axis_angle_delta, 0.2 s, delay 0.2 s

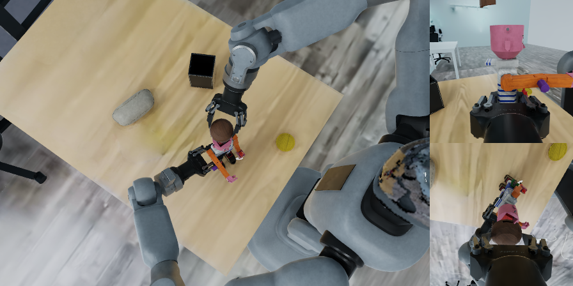R 399 27 347, -9 49 -87, -98 -20 -1, 68. L 391 34 155, -33 -90 -27, -94 35 0, 37. Camera 251 250 1356, 14 -18 -97, -82 -57 -1

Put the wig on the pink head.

right position: -0.5 0.5 -1.1; rotation: -0.15 0.71 -0.69 0.6; gripper: 2.7
left rotation: 0.42 0.34 -0.84 0.1; gripper: 0.0
